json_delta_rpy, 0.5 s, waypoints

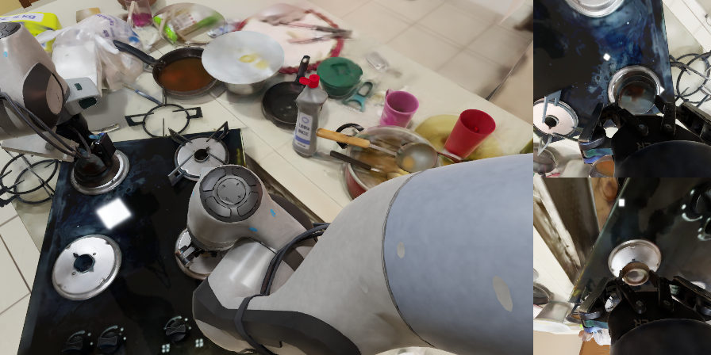R 415 132 100, 22 24 -95, -73 68 1, 61. L 610 432 93, 0 0 -100, 14 99 0, 79. Camera 148 2 748, 55 2 -84, 4 -100 0

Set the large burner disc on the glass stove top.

{"right": {"position": {"x": 0.5, "y": 5.4, "z": -18.5}, "rotation": {"roll": 0.5, "pitch": -1.1, "yaw": -0.6}, "grip": 0.55}, "left": {"position": {"x": 0.9, "y": -0.6, "z": -0.3}, "rotation": {"roll": 0.3, "pitch": 0.2, "yaw": -0.1}, "grip": 0.74}}
